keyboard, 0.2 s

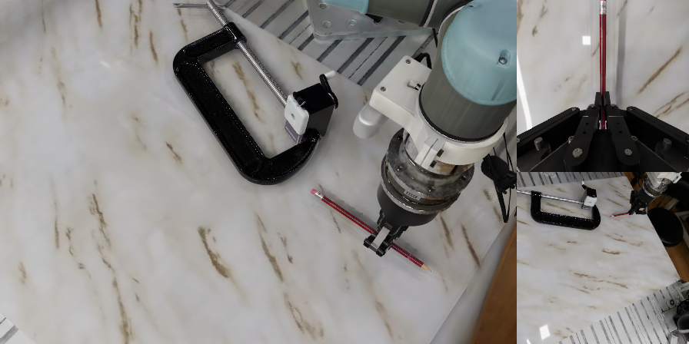R 196 714 309, 0 100 0, 62 0 79, 7. Camera 751, 3 87 50, 100 -4 0

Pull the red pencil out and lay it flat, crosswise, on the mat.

> d1 f11 x4
